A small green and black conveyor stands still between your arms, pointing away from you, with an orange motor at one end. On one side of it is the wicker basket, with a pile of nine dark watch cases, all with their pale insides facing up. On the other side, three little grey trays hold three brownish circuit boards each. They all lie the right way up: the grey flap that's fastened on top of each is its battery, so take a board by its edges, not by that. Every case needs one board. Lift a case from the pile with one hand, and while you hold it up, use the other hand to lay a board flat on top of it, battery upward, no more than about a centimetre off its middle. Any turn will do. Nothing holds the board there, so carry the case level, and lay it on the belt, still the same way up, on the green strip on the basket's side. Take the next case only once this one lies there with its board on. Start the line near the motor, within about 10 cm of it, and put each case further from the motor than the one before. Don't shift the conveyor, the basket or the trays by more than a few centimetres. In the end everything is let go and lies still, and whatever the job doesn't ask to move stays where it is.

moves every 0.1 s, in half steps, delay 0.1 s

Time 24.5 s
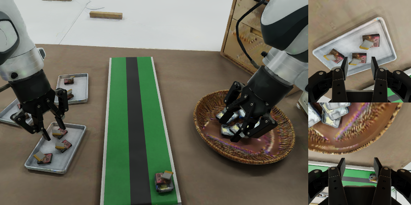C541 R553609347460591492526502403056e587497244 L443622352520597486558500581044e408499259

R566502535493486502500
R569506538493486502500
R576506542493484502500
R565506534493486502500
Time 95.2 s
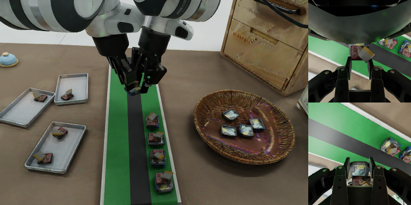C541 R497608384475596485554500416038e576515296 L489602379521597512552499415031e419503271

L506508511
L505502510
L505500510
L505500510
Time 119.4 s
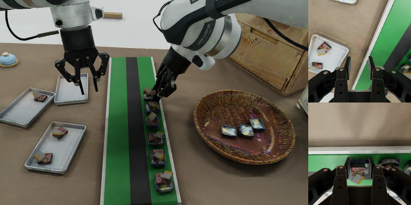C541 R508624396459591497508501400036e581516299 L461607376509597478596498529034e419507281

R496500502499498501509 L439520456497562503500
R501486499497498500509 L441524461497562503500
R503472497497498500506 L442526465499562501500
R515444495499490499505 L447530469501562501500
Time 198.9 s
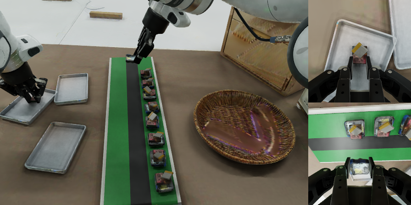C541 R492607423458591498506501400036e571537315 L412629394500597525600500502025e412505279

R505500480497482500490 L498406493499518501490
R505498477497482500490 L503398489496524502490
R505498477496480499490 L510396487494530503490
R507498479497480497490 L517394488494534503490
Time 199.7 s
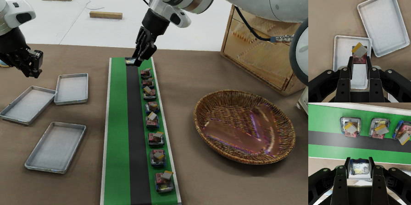C541 R492607419458590492522502402036e571537315 L419605396507596526597499477025e408501269

R508498488497486497490 L552460500493526504490
R508498488497486497490 L560472504494528503490
R508500488497484497490 L568482507494530503490
R510500487498482496490 L585488512494532503490
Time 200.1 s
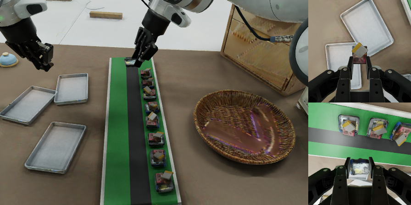C541 R492607417458590489528501404036e571538316 L428600398510596525593500462025e409501269

R508500491498484496490 L572494511493526502490
R508500491498486496490 L575498514493526502490
R511500491498488496490 L578498516493528502490
R512500490498488496490 L587496519494532503490
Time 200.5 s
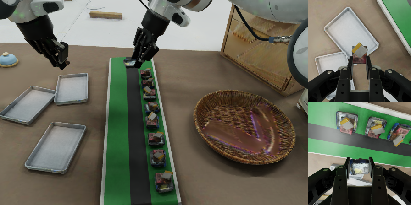C541 R491607415458590486533501406036e571538316 L439599399513596524587501451025e411502271

R514500491500490494490 L571496515494526503490
R514500494500492494490 L574496515494526503490
R513500495500494494490 L578496516494528503490
R513500495500494494490 L587496519494532503490
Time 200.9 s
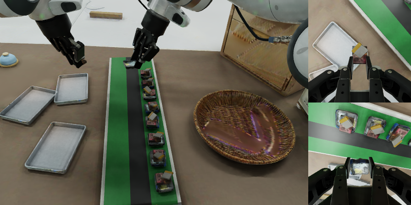C541 R491607415458590485536502407036e571539316 L452599402516596522578501437025e415504275

R513500495498496493490 L571496515493526502490
R513500495498496493490 L574498518493528502490
R510500498 L575498519494530503490
R506500500 L578498519494530503490
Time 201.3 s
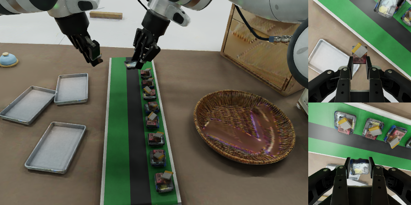C541 R493607414461591484538500407036e571539316 L463598404519596519568501426025e419506280

L567498517494526503490
L557500515494526503490
L547500514494526503490
L543500513494524503490
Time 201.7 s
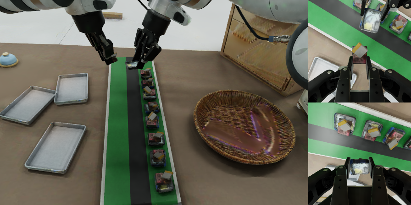C541 R493607414461591484538500408036e571539316 L473598406521596516557501418025e422509284

L536500512494520503490
L530500509494518503490
L521500507494514503490
L518498504494514503490
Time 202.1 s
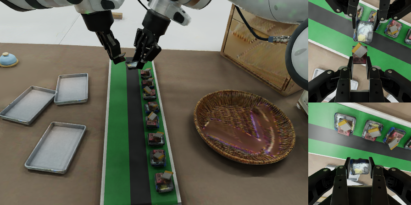C541 R493607414461591484538500408036e571539317 L478599408523596515549502413025e424511288

L516498504494516503490
L516500504494518503490
L516500504494516503490
L510500504494512503490
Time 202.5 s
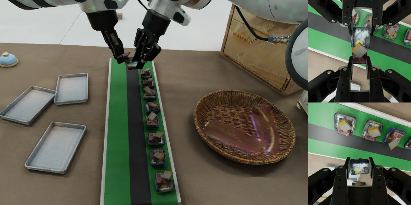C541 R493607414461591484538500408036e571539317 L481599409523596513541502409025e425513289

L506500500493506502490
L501500499493504502490
L498498496493502502490
L498498496494502503490
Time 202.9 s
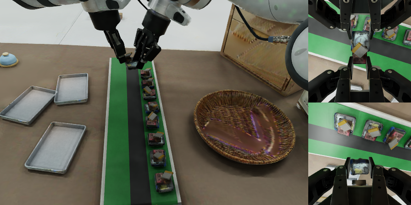C541 R493607414461591484538500407036e571539317 L482599410524596512539502408025e426514291

L497498494494502503490
L498498496
hold
hold
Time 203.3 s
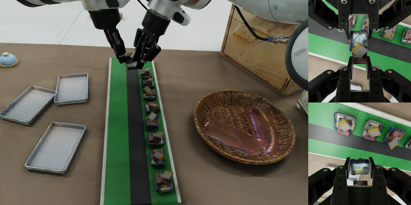C541 R493607414461591484538500407036e571539317 L482599409523597510538500408025e426514291

hold
hold
hold
hold
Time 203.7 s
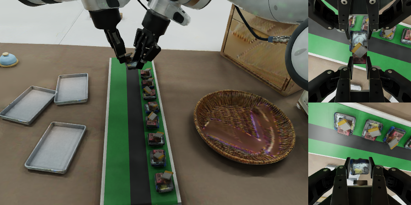C541 R493607414461591484538500407036e571539317 L482599409523597509538500408025e426515292

hold
L509500505
L517502511
L526510513
L532520516
L524524512
L517524508
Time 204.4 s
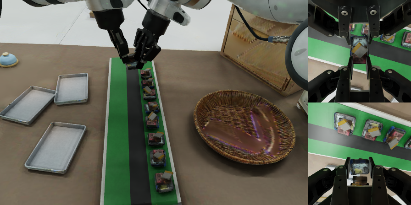C541 R493607414461591484538500407036e571539317 L485600411523597509537500407025e427516293

L511516505
L507506504
L507500504
L507498504
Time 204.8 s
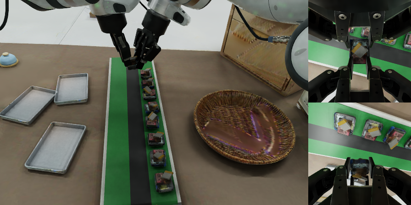C541 R493607414461591484538500407036e571539317 L485603411523597508537499407025e428518295

L506500503
L506500503
L506500503501496501514
L506500503501496501509
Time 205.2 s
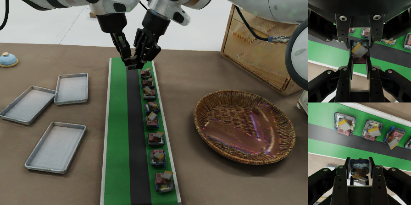C541 R493607414461591484538500407036e571539317 L486602411523597508537499407025e428518295

L503500503501498501509
L502502504
L499502504
L499502504
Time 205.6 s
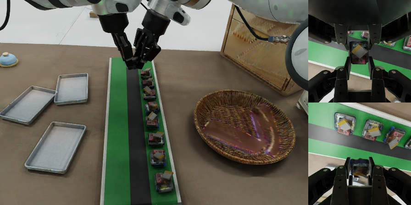C541 R493607414461591484538500407036e571539317 L486602411522597509538500408034e428518295

hold
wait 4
L490488496
L483478492
R503500511500508500490 L461464480
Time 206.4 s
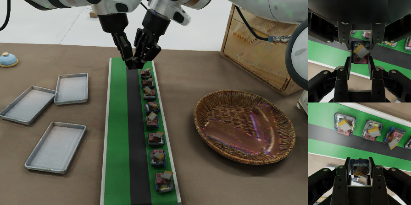C541 R493607414461591484538500407036e571539317 L486602412522597510539501408034e428517295

R506502522500514500490 L441452466
R506502525501516501490 L440452459
R508500541502522504490 L426458441496502499540
R509500555502530504490 L416464431496504499540
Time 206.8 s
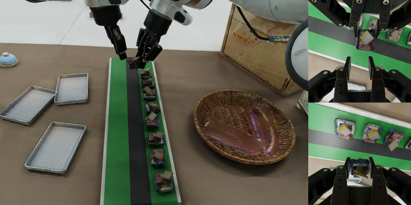C541 R495607416462591486532499405036e572539317 L479596412522597512541502409034e425515292

R509500558502530504490 L417472427496506499540
R506500566502532507490 L412476425496508499540
R503504572503536508490 L409478422496508499529
R498508569503534508490 L417482424496508499517
